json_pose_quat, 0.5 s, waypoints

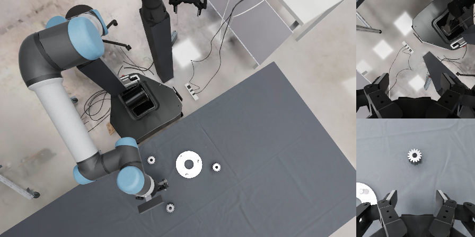R 878 -268 125, 39 -4 -92, -14 -99 -2, 65. L 325 257 308, 0 -1 -100, -67 -75 1, 85. Camera 769 -83 926, -14 9 -99, 55 83 0
{"right": {"position": [0.878, -0.268, 0.125], "rotation": [0.005, 0.978, -0.068, 0.199], "gripper": 0.065}, "left": {"position": [0.325, 0.257, 0.308], "rotation": [0.004, 0.934, -0.356, 0.002], "gripper": 0.085}}

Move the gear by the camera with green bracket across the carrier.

{"right": {"position": [0.992, -0.271, 0.064], "rotation": [0.001, 0.974, -0.011, 0.225]}}
